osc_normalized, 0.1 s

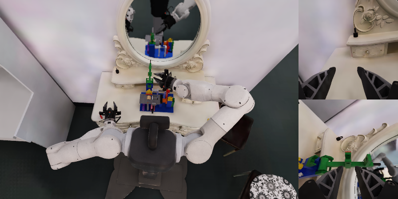R 490 -1 275, 57 74 -36, 53 1 85, 26. L 356 320 95, 96 15 -23, 12 -98 -15, 43. Camera -199 12 1242, 47 2 -88, 6 -100 1

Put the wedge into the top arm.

[0.000, 0.000, 0.000, 0.000, 0.000, 0.000, 0.37, -0.102, 0.046, -0.029, -0.036, 0.016, 0.118, -0.04]
